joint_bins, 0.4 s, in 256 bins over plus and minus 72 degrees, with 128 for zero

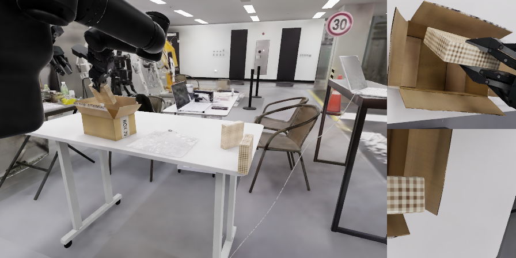R joints -77 -7 80 -98 -43 62 6, 456 204 222, 39 57 -72, 90 -5 44, 26. L joints -57 86 -53 -100 33 13 -76, 419 374 292, 12 -56 -82, -99 -11 -7, 29. Camera -293 -635 355, 86 41 -31, 43 -90 0

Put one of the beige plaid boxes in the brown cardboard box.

131 130 131 131 131 125 126 56 128 128 128 128 128 128 128 72
